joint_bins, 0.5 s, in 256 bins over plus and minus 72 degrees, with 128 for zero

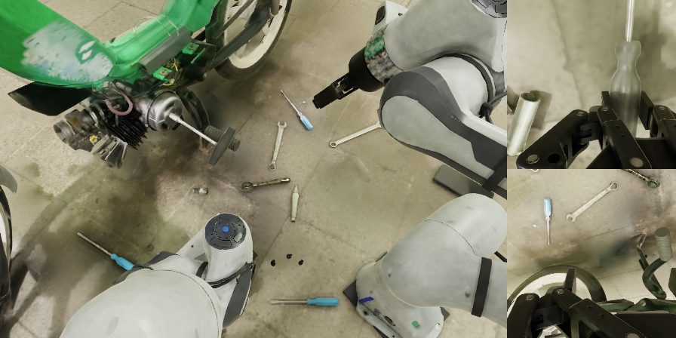R joints -3 -64 -7 -161 -3 127 -7, 350 -354 394, 50 -1 -87, 2 100 0, 88. L joints -46 2 -5 -158 0 161 118, 243 -7 48, 1 0 -100, 16 -99 0, 30. Camera 50 86 904, 42 -33 -85, -61 -79 0

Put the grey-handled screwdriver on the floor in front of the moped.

128 128 128 128 128 128 128 255 127 132 129 129 131 131 126 0
